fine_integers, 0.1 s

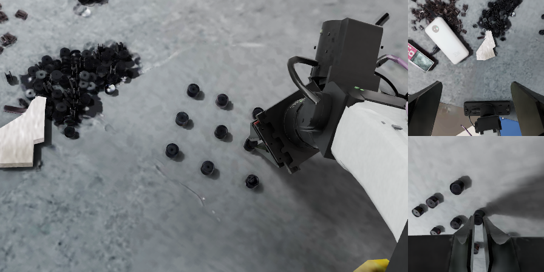R 360 -109 29, 43 6 -90, -56 -77 -31, 11. L 282 221 304, 47 -1 -88, -3 -100 0, 87. Camera -1 19 677, 46 -7 -89, 25 -94 21
35966,-10865,2934,-27178,9594,-5831,1059,28167,22118,30394,30408,-379,7529,8700

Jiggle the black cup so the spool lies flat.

35799,-10925,2546,-28608,6371,-6135,410,28158,22111,30407,30403,-380,7534,8700
